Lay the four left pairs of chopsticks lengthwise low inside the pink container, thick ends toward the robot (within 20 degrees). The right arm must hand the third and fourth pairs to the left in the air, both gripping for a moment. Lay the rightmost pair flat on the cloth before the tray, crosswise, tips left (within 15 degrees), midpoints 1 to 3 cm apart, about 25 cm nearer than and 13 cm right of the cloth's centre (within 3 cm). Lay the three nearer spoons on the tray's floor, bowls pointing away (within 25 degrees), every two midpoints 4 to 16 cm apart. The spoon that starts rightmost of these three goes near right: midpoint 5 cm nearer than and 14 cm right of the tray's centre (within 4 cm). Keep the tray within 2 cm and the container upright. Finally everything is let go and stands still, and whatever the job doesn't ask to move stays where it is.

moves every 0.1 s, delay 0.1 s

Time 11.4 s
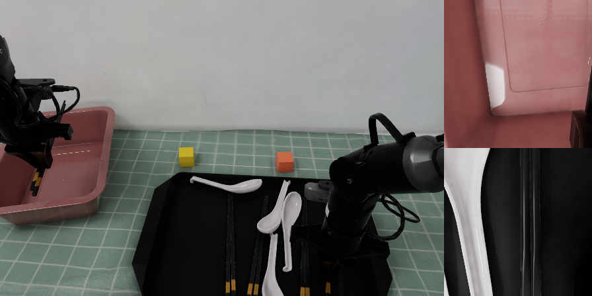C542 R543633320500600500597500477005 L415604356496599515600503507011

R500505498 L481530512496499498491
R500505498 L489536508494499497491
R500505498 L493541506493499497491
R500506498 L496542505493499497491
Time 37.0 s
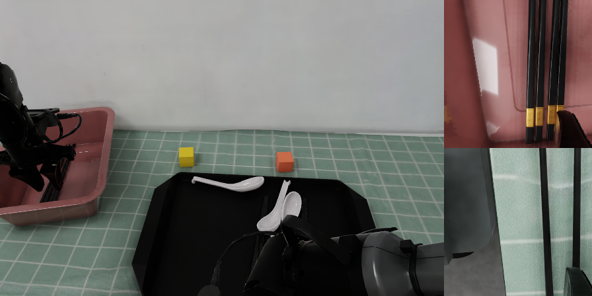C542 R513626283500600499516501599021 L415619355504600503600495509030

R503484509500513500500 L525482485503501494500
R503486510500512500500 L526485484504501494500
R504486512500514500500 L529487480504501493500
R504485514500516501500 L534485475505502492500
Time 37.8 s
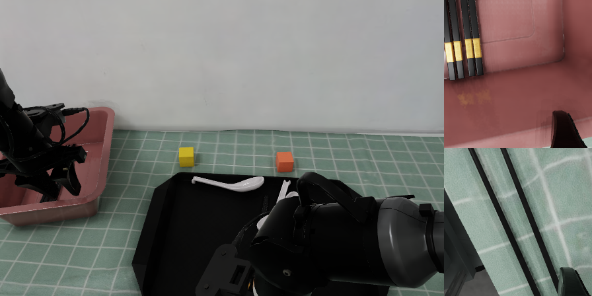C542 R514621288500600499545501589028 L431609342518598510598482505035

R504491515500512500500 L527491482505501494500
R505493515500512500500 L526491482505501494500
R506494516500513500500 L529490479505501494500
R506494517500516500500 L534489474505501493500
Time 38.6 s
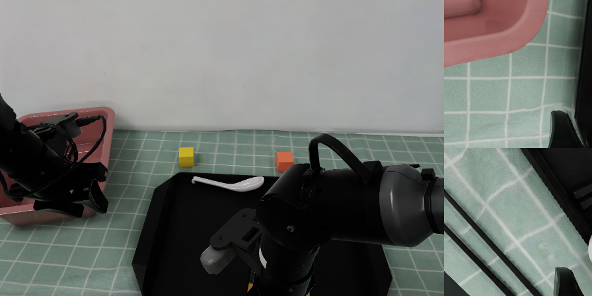C542 R516618297499600499569501572033 L448603327530594517595469500036

R509494521500520499500 L527491480504500494500
R510494524500522499500 L522493484504500494500
R511494527500525499506 L514495490503499496500
R511494527500526499506 L508497495502498497500
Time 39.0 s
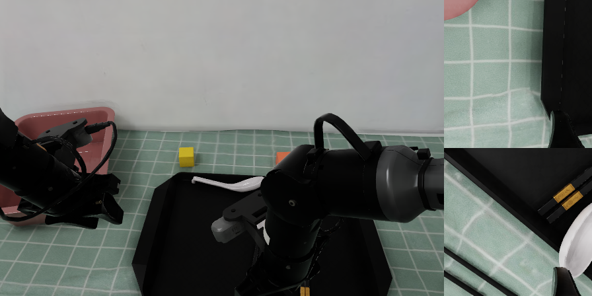C542 R518617303499600499584502555036 L456601321536591520593464496036

R511493527500526499506 L505499498
R511493527500526499500 L504499499
R511493526500525499505 L503499499
R511494524500523499500 L503499499
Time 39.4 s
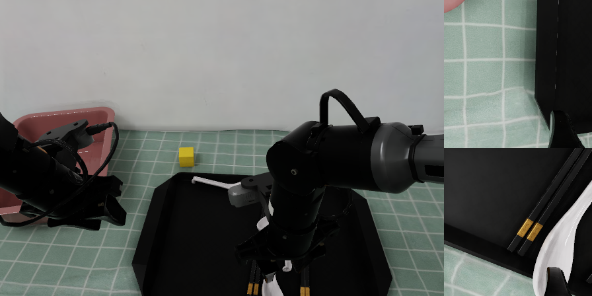C542 R520616311498600500596502528044 L457600320536591521593464496036

R509495519500517499500 L502499499
R509495516500514499500 L502500500
R508495514499512499500
R508495513499511499500
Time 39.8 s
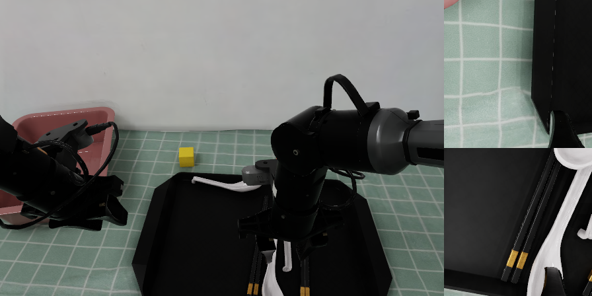C542 R522616317498600500600502509046 L458600320537590522593463497036

R507495511500511499500
R506496509500509499500
R506496509500509499500
R507495511500509498500
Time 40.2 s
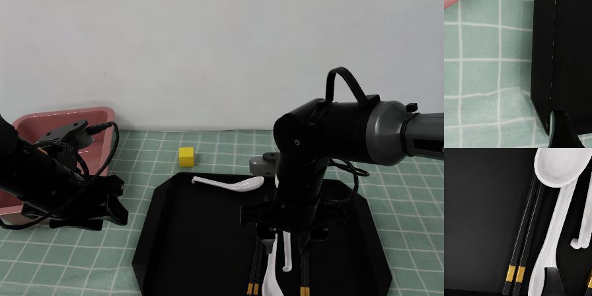C542 R523616320498600500600502497046 L458600320537590523593462497036

R506495509500507498500
R506496506500504499500
R505496504
R505497503
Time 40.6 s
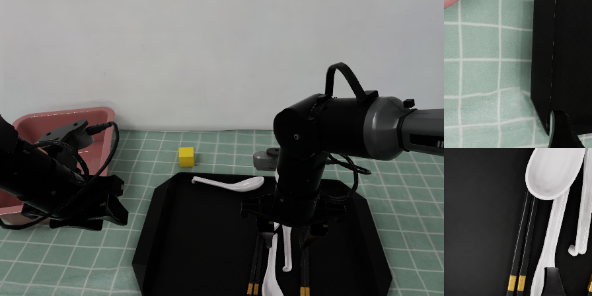C542 R523615322499600500600501492046 L458600320537590523593462497036

R504497503
R504497502
R503497502
R502497502
R501498501
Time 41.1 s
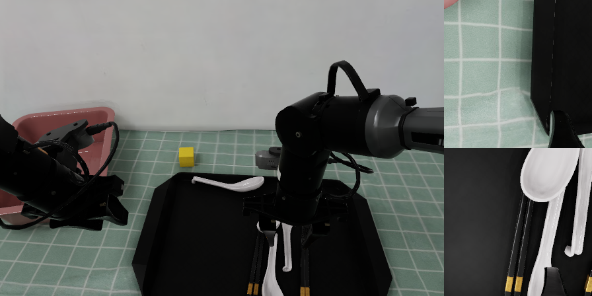C542 R524615322499600499600501491046 L458600320537590523593462497036

hold
hold
hold
R504508505500501500481
R508517509500502500481
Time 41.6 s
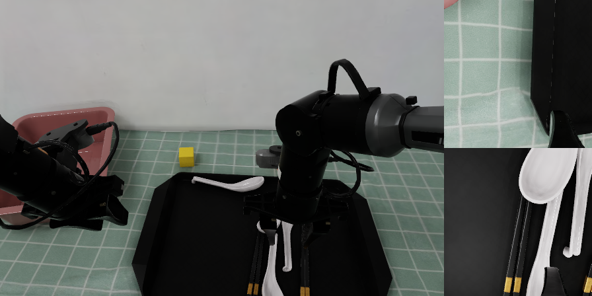C542 R524615322499600500600501491041 L458600320537590523593462497036

R509528511500502500486
R508537510500502500495
R505537506
R502533503
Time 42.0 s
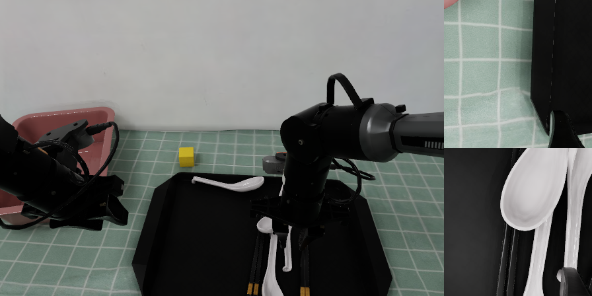C542 R527622325500600499599500487024 L458600320537590523593462497036

R500525502
R499520501
R499515501
R499512500
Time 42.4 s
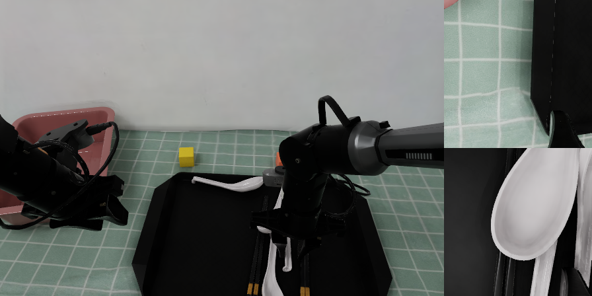C542 R528630325500600499599500487024 L458600320537590523593462497036

R500509500
R500506500
R500505499
R500505500
